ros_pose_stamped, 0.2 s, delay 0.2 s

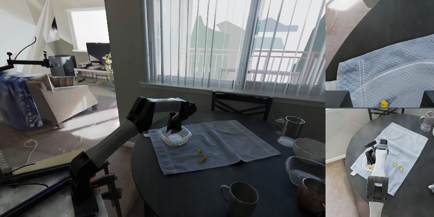R 515 188 45, 6 71 -70, 85 -40 -34, 26. Camera 7 -527 587, 50 77 -40, 84 -54 0
pose: {position: {x: 0.5150, y: 0.1880, z: 0.0450}, orientation: {x: -0.810, y: -0.440, z: -0.212, w: 0.325}}
gripper: {position: 0.0262}

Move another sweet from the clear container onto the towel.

pose: {position: {x: 0.5141, y: 0.1869, z: 0.0414}, orientation: {x: -0.813, y: -0.437, z: -0.209, w: 0.324}}
gripper: {position: 0.0255}
